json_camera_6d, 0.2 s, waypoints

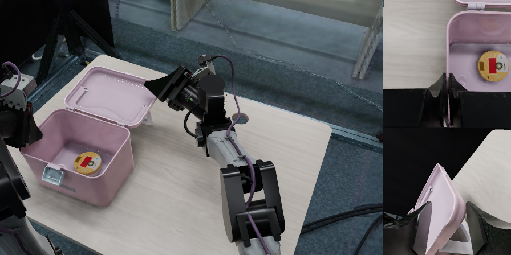R -95 -106 969, -68 -58 44, 40 20 89, 48. L -368 14 888, 33 -13 93, 92 25 -29, 3. Camera 771, 0 -68 -73
{"right": {"position": [-0.095, -0.106, 0.969], "rotation": [0.609, -0.787, -0.095, 0.401, 0.203, 0.893], "gripper": 0.048}, "left": {"position": [-0.368, 0.014, 0.888], "rotation": [0.196, -0.959, -0.203, 0.924, 0.250, -0.291], "gripper": 0.003}}

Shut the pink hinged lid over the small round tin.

{"right": {"position": [-0.103, -0.135, 0.915], "rotation": [0.559, -0.801, -0.216, 0.384, 0.019, 0.923], "gripper": 0.047}, "left": {"position": [-0.366, 0.016, 0.888], "rotation": [0.187, -0.963, -0.194, 0.924, 0.240, -0.297], "gripper": 0.000}}
